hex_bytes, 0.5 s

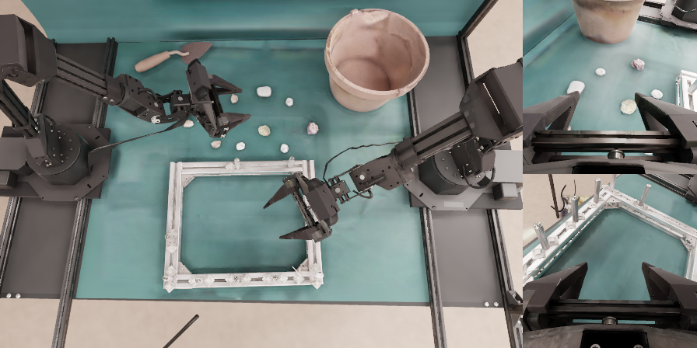R 45 806 152, -84 42 -35, -46 -20 86, 70. L -36 796 440, 90 34 28, 31 -5 -95, 69. Camera 895, 1 95 31, 100 -1 0

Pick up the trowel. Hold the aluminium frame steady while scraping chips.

7EE7296EAB316895EF00071948952E8966FB6F0273
